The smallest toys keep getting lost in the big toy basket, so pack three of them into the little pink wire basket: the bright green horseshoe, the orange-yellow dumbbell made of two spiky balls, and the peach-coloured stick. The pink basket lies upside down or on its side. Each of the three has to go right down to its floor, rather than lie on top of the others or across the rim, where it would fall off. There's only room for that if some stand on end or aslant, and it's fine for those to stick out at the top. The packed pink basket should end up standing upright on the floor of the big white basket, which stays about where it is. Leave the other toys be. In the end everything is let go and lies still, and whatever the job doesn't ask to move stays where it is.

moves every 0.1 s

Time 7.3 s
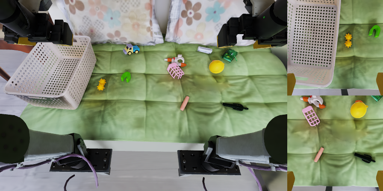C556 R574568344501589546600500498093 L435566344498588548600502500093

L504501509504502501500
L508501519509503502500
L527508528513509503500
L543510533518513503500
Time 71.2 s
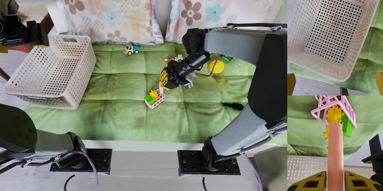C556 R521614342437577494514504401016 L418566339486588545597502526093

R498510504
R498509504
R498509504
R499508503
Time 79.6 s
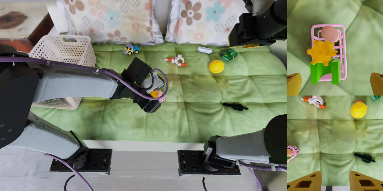C556 R574567344501589546600500498028 L512632335548583530557496418079

L505520514504497501500
L506514513505497500500
L506509512505498500500
L505508510504498500500
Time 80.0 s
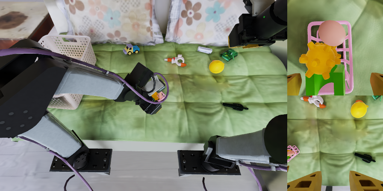C556 R574568344501589545600500498028 L514637337547583530558497418079

L502508508503498501500
L501509507503498501500
L501509506502498502500
L501509506502498502500
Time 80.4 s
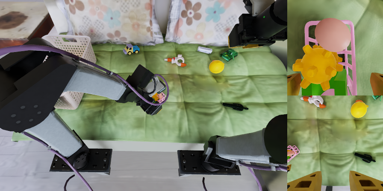C556 R574568344501589545600500498028 L514640337547583530558497418079

L501507506502498502500
L500503506503497501500
L500501506503497501500
L499500505503497501500
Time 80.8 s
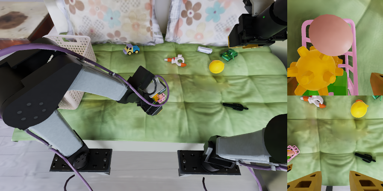C556 R574568344501589545600500498028 L515641337547583531557497418079

L499501505502498501500
L498501505502498502500
L498501504502498502500
L498501504501498502500
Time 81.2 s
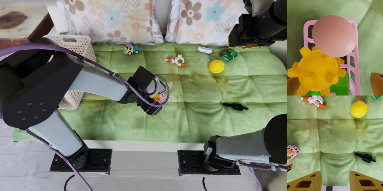C556 R574568344501589545600500498028 L515641338546583532558499419079

L499501503
L500500502
L501499502
L502498502
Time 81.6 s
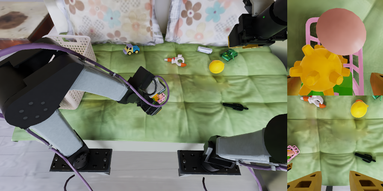C556 R574568344501589545600500498028 L514642338545583533559500419079

L502498501
L502498501
L502498501
L502498501
L502497502
L502498501
L501498501
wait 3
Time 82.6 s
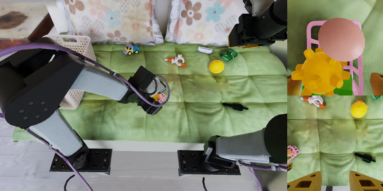C556 R574568344501589545600500498028 L515642339545583533559500419079

L500500500500500500460
L500500500500500500460
L500500500500500500460
L500500500500500500460
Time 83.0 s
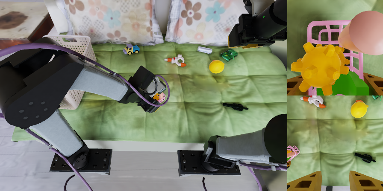C556 R574568344501589545600500498028 L515642339545583533559500419054

L500500500500500500460
L500500500500500500460
L495499496498500502490
L491498492495499505490
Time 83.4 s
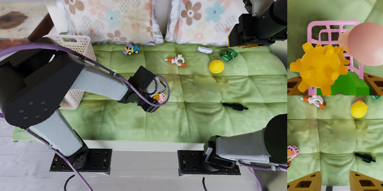C556 R574568344501589545600500498028 L515642339545583533559500419054

L488486490495499507490
L485475488495499509490
L483454488497499509490
L485436492500499509490
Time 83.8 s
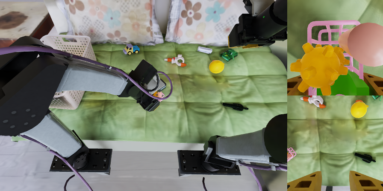C556 R574568344501589545600500498028 L512634337539587529560500420054

L481423496503497507490
L474420497503496507490
L457429498501493506490
L445438502499490505490
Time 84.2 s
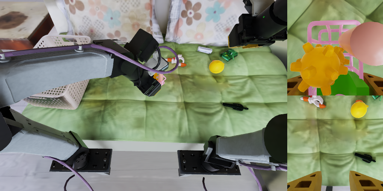C556 R574568344501589545600500498028 L509607339537586536563505423054

L430452506498487504490
L424459507498487503490
L422467506498487502490
L424470506498489501490
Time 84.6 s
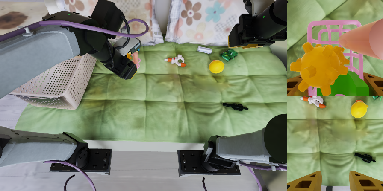C556 R574568344501589545600500498028 L484594347526587543579507439054

L427474506499490500490
L428477507499490499490
L428480508500490499490
L428482510501491499490
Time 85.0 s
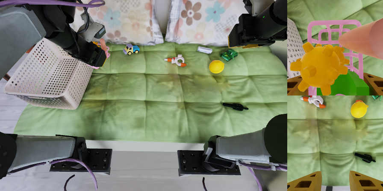C556 R574568344501589545600500498028 L456587353515587547590508457054

L429489513501491499490
L429496516500491499490
L428504519501491499490
L426506523503490500490
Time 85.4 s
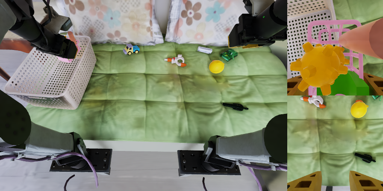C556 R574568344501589545600500498028 L429587358505588548597508476054

L431520524505491500490
L434530528508492500490
L450547523508496498490
L464565517507498496490
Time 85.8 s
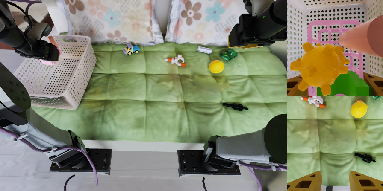C556 R574568344501589545600500498028 L408598363498587549599508490054

L483573509504501494490
L493570507505503494490
L498556507506503496490
L500546506506503497490
